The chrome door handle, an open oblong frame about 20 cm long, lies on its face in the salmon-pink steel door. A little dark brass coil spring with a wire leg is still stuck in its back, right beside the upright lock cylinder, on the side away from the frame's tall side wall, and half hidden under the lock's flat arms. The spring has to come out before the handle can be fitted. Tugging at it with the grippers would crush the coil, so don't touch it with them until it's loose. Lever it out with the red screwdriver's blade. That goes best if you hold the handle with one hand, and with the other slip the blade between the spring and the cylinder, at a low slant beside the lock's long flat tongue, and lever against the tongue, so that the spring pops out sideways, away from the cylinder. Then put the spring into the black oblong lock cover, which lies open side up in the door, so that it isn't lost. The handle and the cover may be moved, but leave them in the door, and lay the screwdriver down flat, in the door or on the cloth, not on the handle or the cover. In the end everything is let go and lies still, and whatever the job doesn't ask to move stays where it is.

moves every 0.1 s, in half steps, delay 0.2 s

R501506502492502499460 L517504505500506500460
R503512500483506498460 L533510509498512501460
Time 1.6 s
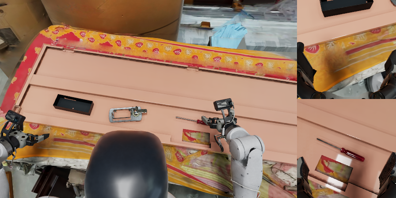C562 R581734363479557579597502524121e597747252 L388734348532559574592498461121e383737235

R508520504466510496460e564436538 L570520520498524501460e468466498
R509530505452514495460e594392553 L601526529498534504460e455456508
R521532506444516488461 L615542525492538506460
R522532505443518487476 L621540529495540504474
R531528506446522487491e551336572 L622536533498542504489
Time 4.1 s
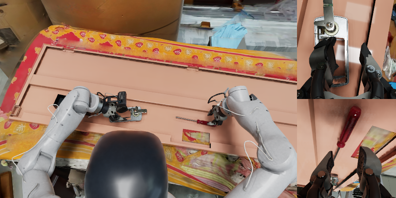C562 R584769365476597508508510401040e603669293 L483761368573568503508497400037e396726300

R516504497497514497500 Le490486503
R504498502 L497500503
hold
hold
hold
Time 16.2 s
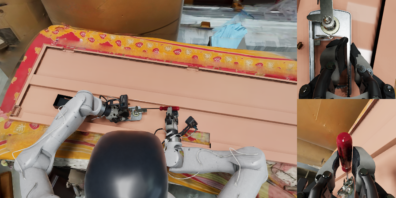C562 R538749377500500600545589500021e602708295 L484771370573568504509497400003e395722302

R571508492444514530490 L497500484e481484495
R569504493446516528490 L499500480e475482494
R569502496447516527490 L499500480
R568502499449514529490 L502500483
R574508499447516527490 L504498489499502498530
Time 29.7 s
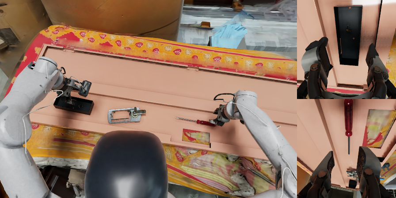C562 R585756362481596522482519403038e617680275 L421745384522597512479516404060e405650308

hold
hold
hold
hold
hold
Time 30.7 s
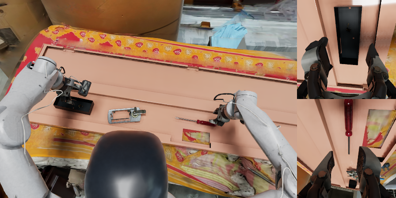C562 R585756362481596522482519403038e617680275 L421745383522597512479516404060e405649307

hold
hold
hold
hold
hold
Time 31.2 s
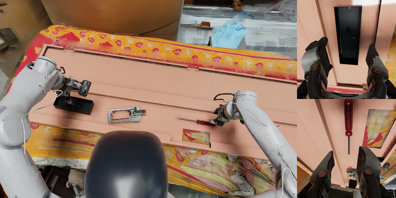C562 R585756362481596522482519403038e617680275 L421745383522597512479516404060e405649307

done
